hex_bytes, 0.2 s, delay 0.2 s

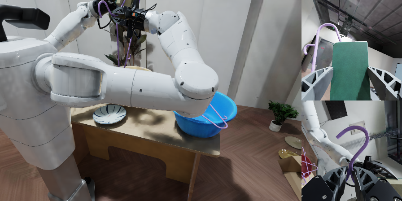R -147 55 777, -89 -11 45, 25 -93 27, 13. L -120 -22 869, 84 -35 -41, -52 -36 -77, 58. Camera 637, 0 51 86, 100 0 0

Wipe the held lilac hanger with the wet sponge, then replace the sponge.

800800800800800800FFF8F478B870800800800C8B
